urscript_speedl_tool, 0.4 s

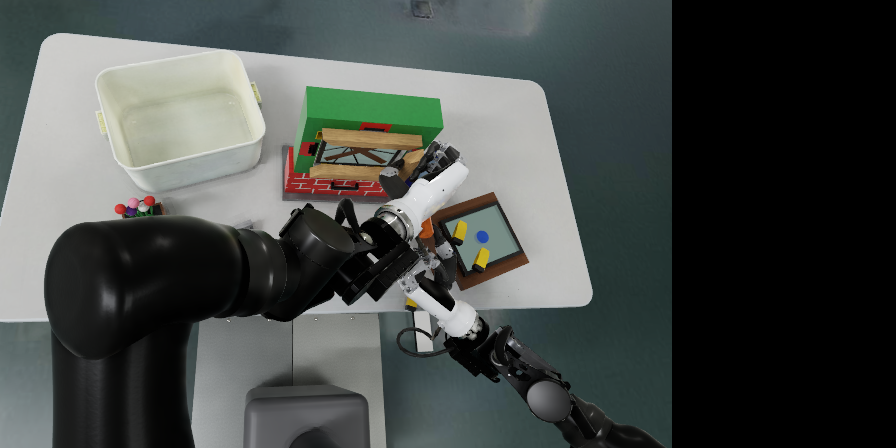R 243 529 184, -3 -15 99, -100 7 -2, 17, tips -63 125 174, -72 165 192, -67 123 143, -86 121 132, -107 126 124. L 224 528 285, -8 63 77, 99 0 10, 19, tips 31 116 190, 33 173 200, 40 128 150, 61 130 141, 82 136 135. Camera 748, 19 93 31, 98 -20 0

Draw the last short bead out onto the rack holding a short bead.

speedl(in_tool([-0.032, -0.019, -0.101, 0.00, -0.01, 0.00]), a=5) # right
rq_move(255) # right
set_thumb([0.000, 0.000, 0.000]) # right
set_index([0.000, 0.000, 0.000]) # right
set_middle([0.000, 0.000, 0.000]) # right
set_ring([0.000, 0.000, 0.000]) # right
set_little([0.000, 0.000, 0.000]) # right
speedl(in_tool([-0.037, -0.003, -0.042, 0.00, 0.00, 0.00]), a=5) # left
rq_move(255) # left
set_thumb([0.000, 0.000, 0.000]) # left
set_index([0.000, 0.000, 0.000]) # left
set_middle([0.000, 0.000, 0.000]) # left
set_ring([0.000, 0.000, 0.000]) # left
set_little([0.000, 0.000, 0.000]) # left
